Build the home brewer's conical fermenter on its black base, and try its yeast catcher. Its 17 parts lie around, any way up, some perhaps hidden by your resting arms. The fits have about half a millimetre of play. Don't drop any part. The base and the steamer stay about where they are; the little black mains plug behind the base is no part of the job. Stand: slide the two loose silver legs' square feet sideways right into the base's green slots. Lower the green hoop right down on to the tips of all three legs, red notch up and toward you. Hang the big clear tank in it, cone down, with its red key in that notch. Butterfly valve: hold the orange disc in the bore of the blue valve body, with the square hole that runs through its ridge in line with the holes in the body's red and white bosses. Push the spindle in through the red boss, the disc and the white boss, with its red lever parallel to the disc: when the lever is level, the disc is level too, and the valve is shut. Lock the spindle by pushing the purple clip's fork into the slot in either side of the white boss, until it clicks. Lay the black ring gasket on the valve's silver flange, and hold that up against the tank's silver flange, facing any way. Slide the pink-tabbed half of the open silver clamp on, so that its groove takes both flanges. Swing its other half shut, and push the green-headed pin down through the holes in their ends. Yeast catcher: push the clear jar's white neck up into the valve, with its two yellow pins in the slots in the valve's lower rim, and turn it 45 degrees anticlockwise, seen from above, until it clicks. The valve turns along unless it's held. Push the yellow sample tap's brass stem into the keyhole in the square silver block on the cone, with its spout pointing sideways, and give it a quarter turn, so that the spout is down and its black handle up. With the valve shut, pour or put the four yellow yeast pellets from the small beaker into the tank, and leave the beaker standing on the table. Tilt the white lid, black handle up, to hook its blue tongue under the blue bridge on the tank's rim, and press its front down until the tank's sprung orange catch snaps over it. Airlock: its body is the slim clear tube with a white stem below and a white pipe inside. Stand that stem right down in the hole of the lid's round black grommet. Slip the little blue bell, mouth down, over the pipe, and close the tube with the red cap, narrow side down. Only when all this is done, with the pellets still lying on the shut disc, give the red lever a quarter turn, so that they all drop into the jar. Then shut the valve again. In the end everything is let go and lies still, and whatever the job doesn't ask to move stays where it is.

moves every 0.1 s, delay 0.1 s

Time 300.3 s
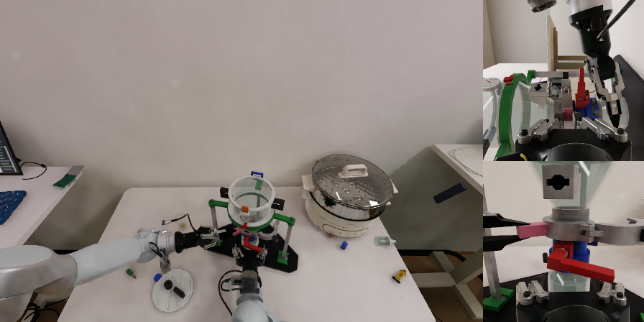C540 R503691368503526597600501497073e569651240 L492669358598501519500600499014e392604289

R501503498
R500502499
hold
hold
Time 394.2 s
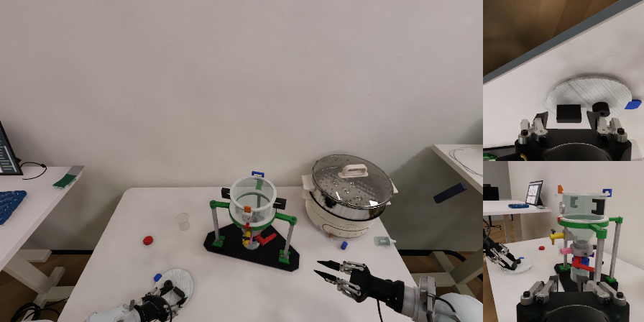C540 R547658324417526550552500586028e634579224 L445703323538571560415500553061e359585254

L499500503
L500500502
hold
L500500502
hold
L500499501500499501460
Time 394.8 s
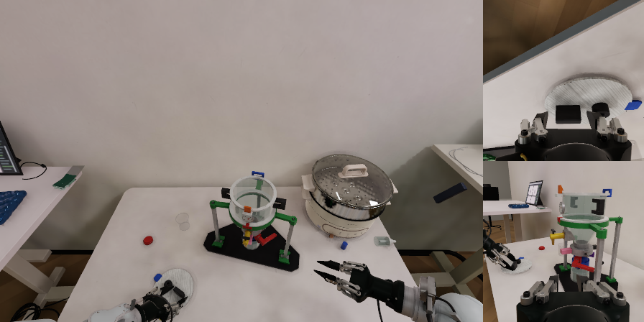C540 R547658324417526550552500586028e634579224 L445703324538571560415500553061e359585254

L500500501500500501460
L502499500500501500460
L500500500500500500463
L499500500500500500463
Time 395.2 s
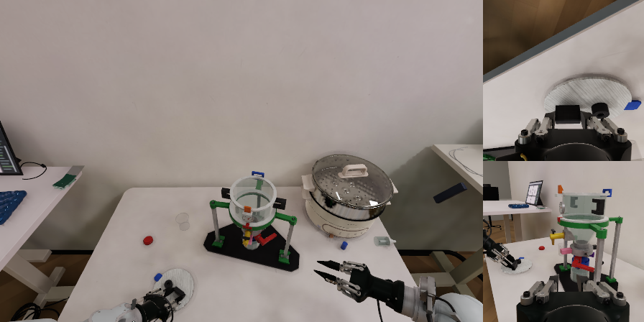C540 R547658324417526550552500586028e634579224 L445703324537571560415500553038e359585254

L499500500500500500463
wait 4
L500484500
L500468501
L503452505500504499490
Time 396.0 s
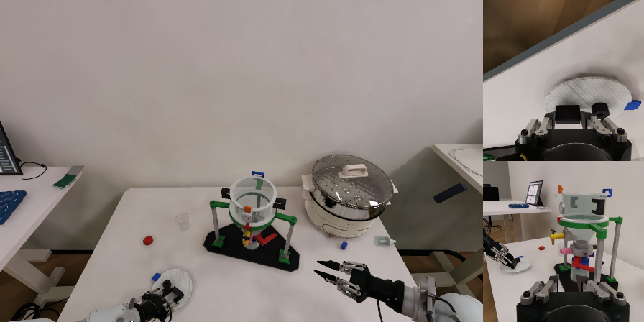C540 R547658324417526550552500586028e634579224 L444698324536572560415499553038e358581251

L506446508500508499490
L504443513500511499490
L506444514499513498490
L505444517499513498490
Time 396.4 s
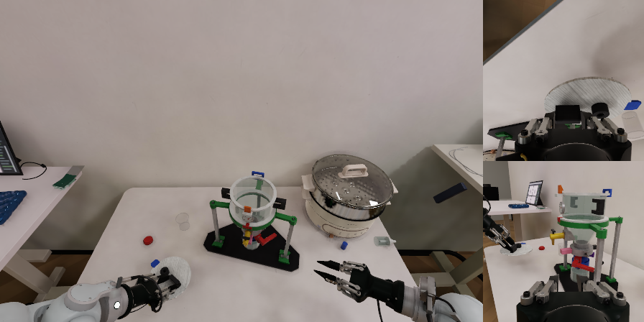C540 R547658324417526550552500586028e634579224 L446678326546573551424503565038e354572243

L506444518499514499490
L508444518500514499490
L509445520500514499490
L512448519499515499490
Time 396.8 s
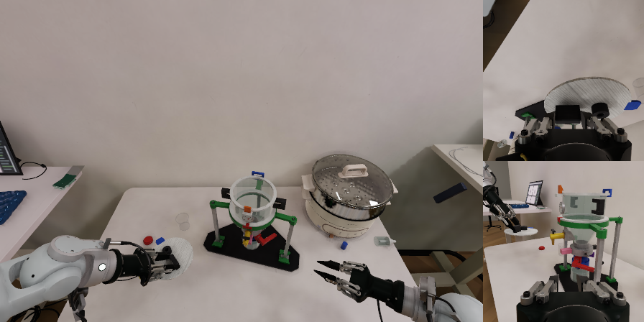C540 R547658324417526550552500586028e634579224 L449658330557573537440507579038e354568241

L515448520499515499490
L519450519499515499490e506505527
L522451520499515499490e508505533
L527455518499515498490
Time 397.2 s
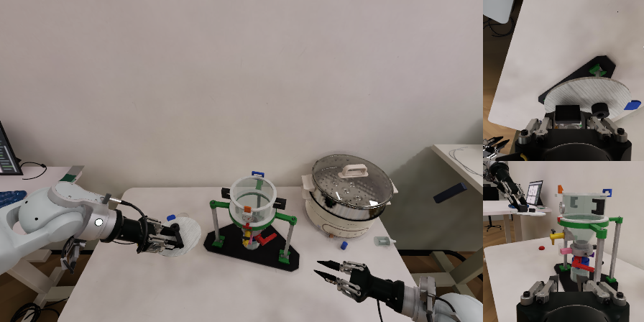C540 R547658324417526550552500586028e634579224 L457638335565573520460511591038e356568251

L528456518499514498490
L530457517499514499490
L532458517499514499490
L536461517498514499490
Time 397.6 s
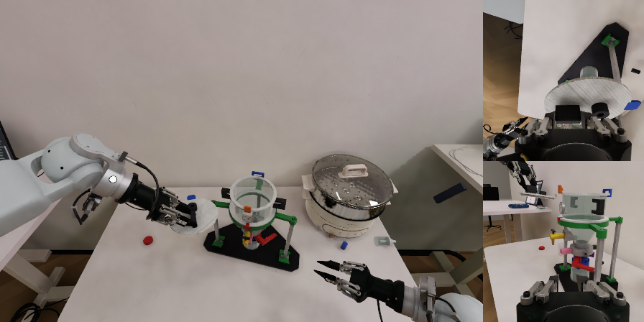C540 R547658324417526550552500586028e634579224 L470622340569572503481514597038e363566268

L537465517498514499490
L536474516498513499490e533478543
L532482515499511499490e533477538
L528488513499510500490
